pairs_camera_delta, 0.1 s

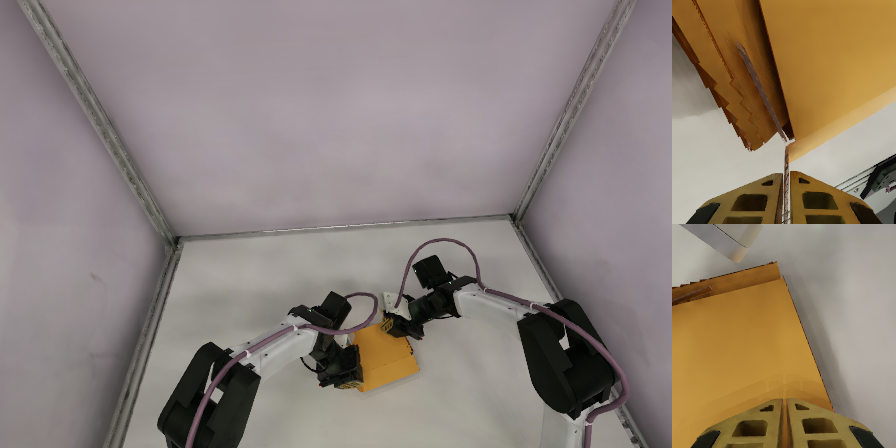R 122 257 868, -71 50 50, -4 -73 68, 0. L 45 360 795, 52 72 46, 86 -43 -29, 0. Camera 884, -3 -68 -73

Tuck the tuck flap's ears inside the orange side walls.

R: position x=+0 y=+2 z=+0 rotation rx=-0.4 ry=+0.1 rz=-0.2 | L: position x=-1 y=+3 z=-3 rotation rx=-1.2 ry=+0.5 rz=-0.1 grip=-1
